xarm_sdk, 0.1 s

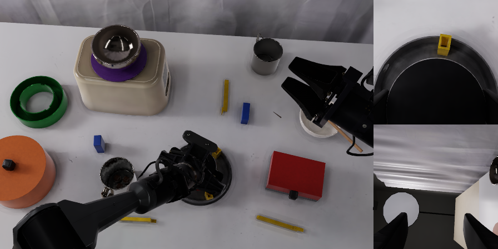R 353 -142 459, 57 82 1, 8 -4 -100, 55. L 331 -1 73, 47 -23 -85, -46 -89 -1, 86. Camera 5 6 981, 43 3 -90, 7 -100 0
right.set_servo_cartesian([352.6, -142.1, 459.5, -89.1, -5.2, -34.6])
right.set_gripper_position(467)
left.set_servo_cartesian([330.6, -1.5, 73.3, -179.4, -31.7, -27.4])
left.set_gripper_position(730)

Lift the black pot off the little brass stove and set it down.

right.set_servo_cartesian([352.6, -142.1, 459.3, -89.2, -5.2, -34.6])
right.set_gripper_position(475)
left.set_servo_cartesian([331.5, -2.5, 75.5, -179.8, -32.2, -27.1])
left.set_gripper_position(380)
